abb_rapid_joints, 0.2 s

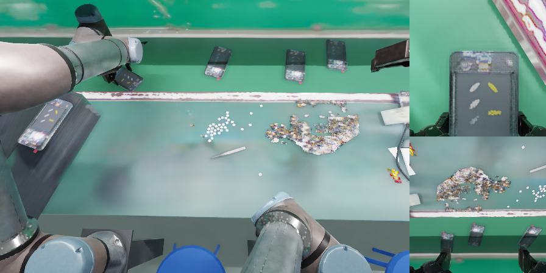R joints 44 -127 110 -94 -70 -41, 373 -370 427, 50 -2 -87, 1 100 -1, 87. L joints 85 -48 85 -127 -91 -62, 706 375 -21, 0 -1 -100, -85 53 -1, 86. Camera 71 -16 754, 41 2 -91, 2 -100 -1
T_ROB_R: MoveAbsJ [43.8,-126.8,109.6,-94.4,-70.1,-41.0], vmax, fine, tool0;
T_ROB_R: g_MoveTo 87.4;
T_ROB_L: MoveAbsJ [85.0,-48.1,85.3,-127.1,-90.8,-62.2], vmax, fine, tool0;
T_ROB_L: g_MoveTo 86.5;

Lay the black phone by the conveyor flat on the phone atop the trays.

T_ROB_L: MoveAbsJ [84.8,-50.8,83.9,-122.4,-90.3,-60.9], vmax, fine, tool0;
T_ROB_L: g_MoveTo 46.1;
